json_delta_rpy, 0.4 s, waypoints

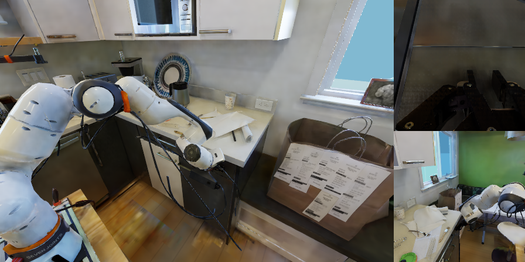R 699 -186 -123, 64 9 -77, -13 99 0, 28. Camera 143 -556 535, 62 58 -53, 67 -74 -2

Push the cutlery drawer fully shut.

{"arm": {"position": {"x": -4.0, "y": 0.6, "z": 3.0}, "rotation": {"roll": -0.1, "pitch": -0.2, "yaw": 0.1}}}
